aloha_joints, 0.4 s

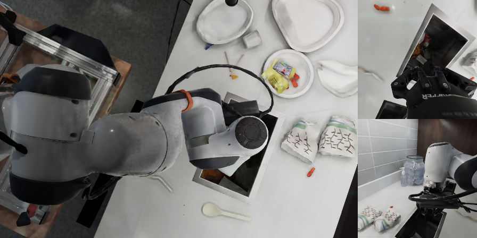R joints -14 21 32 -132 -22 149 93, 490 180 46, 0 0 -100, 85 53 0, 33. Camera 403 16 1271, -7 14 -99, 90 43 0
[-0.238, 0.367, 0.559, -2.311, -0.390, 2.609, 1.624, 0.37]

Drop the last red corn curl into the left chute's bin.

[-0.255, 0.332, 0.600, -2.379, -0.404, 2.638, 1.480, 0.37]
